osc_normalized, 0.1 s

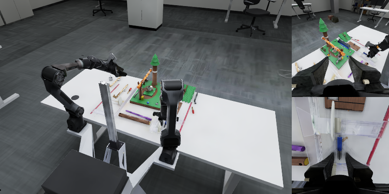R 222 -202 19, 1 0 -100, 6 -100 0, 33. L 322 132 278, 63 -58 -52, -68 -73 0, 58. Camera -614 -423 926, 72 31 -62, 38 -92 -1

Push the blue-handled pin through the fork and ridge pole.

[0.002, -0.002, -0.010, 0.000, 0.000, 0.000, 0.37, 0.000, 0.000, 0.000, 0.000, 0.000, 0.000, -0.17]
